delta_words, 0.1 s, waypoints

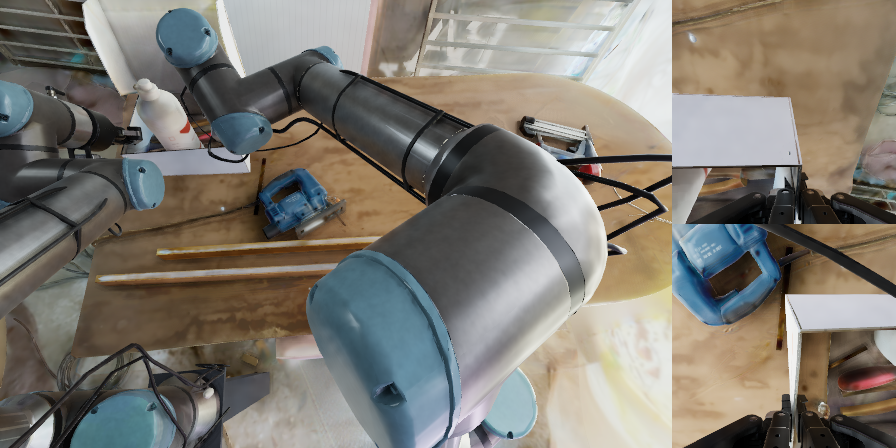R -200 562 509, -3 93 37, -100 -1 -7, 7. L -448 570 457, -5 85 53, -100 0 -9, 5. Camera 766, 4 91 41, 100 -4 0

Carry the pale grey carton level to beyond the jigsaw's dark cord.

R left 17 down 8 away 1 cw 1 close 7 L left 17 down 7 near 2 tipaway 0 close 4
